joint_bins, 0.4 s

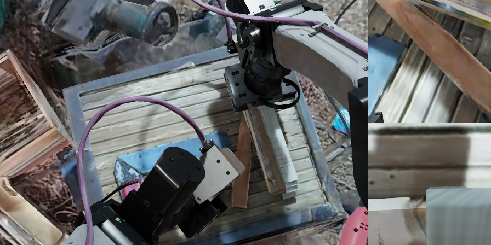R joints 16 117 77 -49 -1 7, 355 -124 22, 1 3 -100, 16 -99 -3, 46. L joints -48 84 27 9 5 8, 216 -32 52, 38 -56 -73, -84 -54 -3, 53. Camera 59 23 799, 32 -3 -95, -10 -100 0

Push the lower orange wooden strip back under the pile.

128 128 128 128 128 128 114 128 128 128 127 129 129 154
